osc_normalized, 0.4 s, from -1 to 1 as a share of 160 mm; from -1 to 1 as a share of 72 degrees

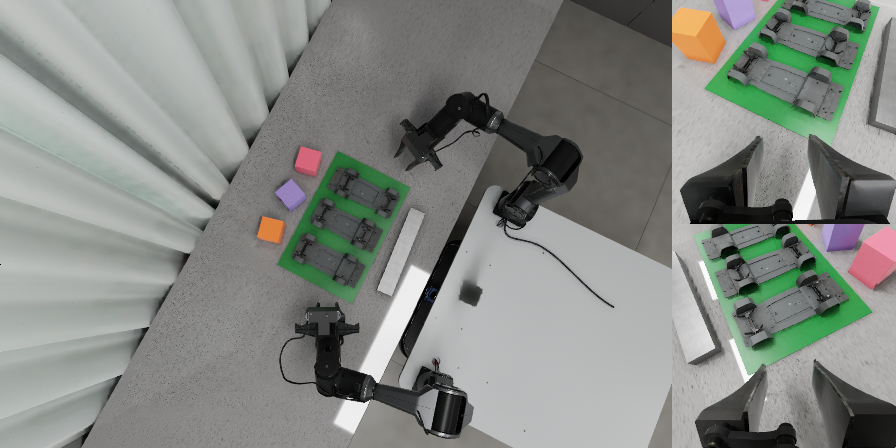R 352 -220 86, 31 60 -74, 89 -46 0, 40. L 360 222 88, 31 -59 -74, -90 -44 -2, 40. Camera 364 188 1327, 6 -14 -99, -89 -45 1

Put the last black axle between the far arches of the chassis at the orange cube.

done
